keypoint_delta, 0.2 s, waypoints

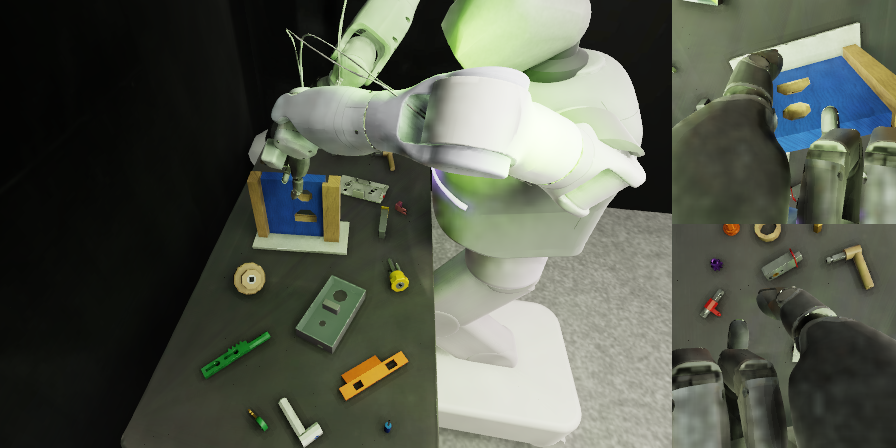R -15 545 989, -2 49 87, 86 -43 27, 20, tips -48 -77 197, -46 -103 196, -29 -73 101, -9 -76 96, 11 -84 87. L -109 562 663, -27 94 -22, -40 9 91, 56, tips -51 64 198, -50 130 198, -23 80 98, -2 81 92, 15 86 84. Camera 826, 0 72 70, 100 0 0

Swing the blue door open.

R500500500503498501495502498i500500500 L499503509501501513502503504t500500500i500500500
